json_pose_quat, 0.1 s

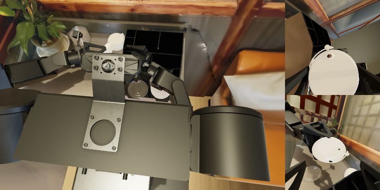R 445 75 196, 39 91 14, 88 -41 23, 99. L 470 152 194, 35 -94 -2, -36 -16 92, 87. Base. Camera 56 -84 773, 39 11 -92, 12 -99 -7
{"right": {"position": [0.445, 0.075, 0.196], "rotation": [0.341, -0.502, -0.422, -0.674], "gripper": 0.099}, "left": {"position": [0.470, 0.152, 0.194], "rotation": [0.649, 0.715, -0.015, 0.258], "gripper": 0.087}, "base": [0.000, 0.000, 0.000]}

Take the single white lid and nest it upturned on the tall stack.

{"right": {"position": [0.447, 0.082, 0.196], "rotation": [0.346, -0.493, -0.430, -0.673]}, "left": {"position": [0.468, 0.149, 0.199], "rotation": [0.659, 0.708, -0.007, 0.254], "gripper": 0.083}}
